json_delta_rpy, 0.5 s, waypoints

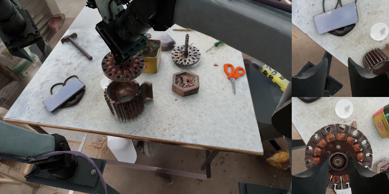R 264 160 248, 35 61 -71, 87 -50 -1, 30. L 244 412 255, 34 31 -89, 67 -74 0, 35. Camera -86 6 564, 57 16 -81, 17 -98 -8

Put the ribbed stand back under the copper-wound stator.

{"right": {"position": {"x": -4.4, "y": 25.3, "z": -81.7}, "rotation": {"roll": -3.2, "pitch": 1.3, "yaw": 2.9}, "grip": 0.00}, "left": {"position": {"x": 3.8, "y": -1.1, "z": -2.1}, "rotation": {"roll": -0.6, "pitch": 0.4, "yaw": -2.0}, "grip": 0.41}}
